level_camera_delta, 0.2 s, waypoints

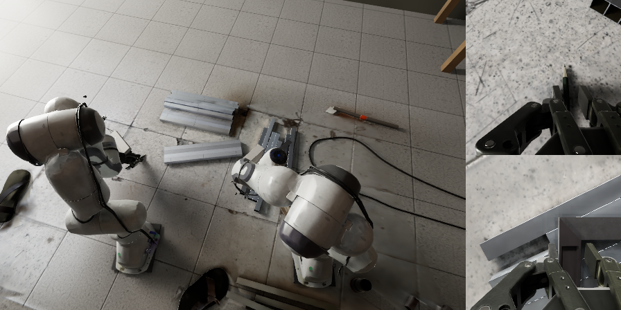R 119 1138 492, -15 98 16, 72 0 69, 36. L -484 1165 617, 44 81 39, 67 -1 -74, 25. Camera 1180, 0 88 48, 100 0 0

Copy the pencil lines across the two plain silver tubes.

R500500500500499500495 L500500500501500501487
